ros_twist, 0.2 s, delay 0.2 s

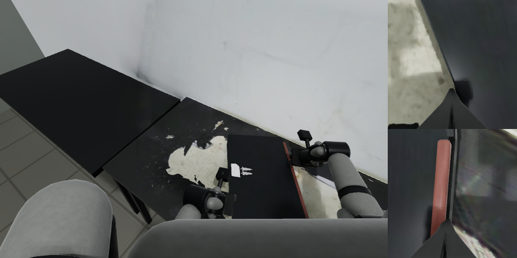R 528 -349 18, 49 18 -85, -2 -98 -22, 0. L 343 -58 19, 30 -47 -83, -42 -85 33, 0. Base. Camera 64 60 708, 68 0 -73, 0 -100 -1

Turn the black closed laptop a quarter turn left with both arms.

right_twist: {linear: {x: 0.005, y: 0.016, z: 0.002}, angular: {x: 0.01, y: 0.00, z: 0.11}}
right_gripper: {position: 0.000}
left_twist: {linear: {x: -0.058, y: -0.039, z: 0.004}, angular: {x: -0.11, y: 0.08, z: -0.09}}
left_gripper: {position: 0.000}
cmd_vel: {linear: {x: 0.000, y: 0.000}, angular: {z: 0.00}}
